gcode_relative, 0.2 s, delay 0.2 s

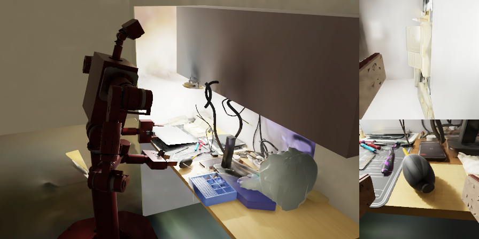R 244 -183 60, 96 10 -26, 10 -99 -1, 74. L 325 205 65, 99 -5 -11, -12 -1 -99, 65. Camera -304 -1656 858, 35 87 -34, 93 -38 0

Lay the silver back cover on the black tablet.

T2 G91 G1 X0.5 Y-0.4 Z1.1 A0.0 B0.0 C0.0 S0.0
